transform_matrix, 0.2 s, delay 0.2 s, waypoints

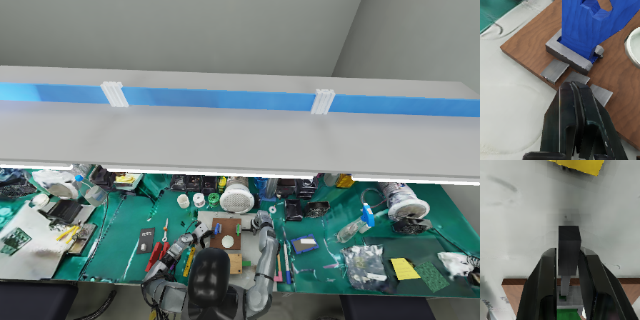R 351 -133 31, -2 18 -98, -100 -5 1, 14. L 319 96 25, 52 -64 -56, -78 -62 0, 0. Camera -48 -66 1090, 64 3 -76, 7 -100 2
right matrix: 0.045 -0.999 -0.017 0.351 -0.982 -0.047 0.181 -0.133 -0.182 0.009 -0.983 0.031; gripper: 0.014
left matrix: 0.349 -0.781 0.517 0.319 -0.443 -0.624 -0.644 0.096 0.826 -0.005 -0.564 0.025; gripper: 0.000

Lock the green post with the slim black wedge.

right matrix: 0.051 -0.999 0.012 0.360 -0.981 -0.048 0.190 -0.129 -0.189 -0.022 -0.982 0.039; gripper: 0.000
left matrix: 0.362 -0.782 0.508 0.317 -0.445 -0.624 -0.642 0.097 0.819 0.007 -0.574 0.022
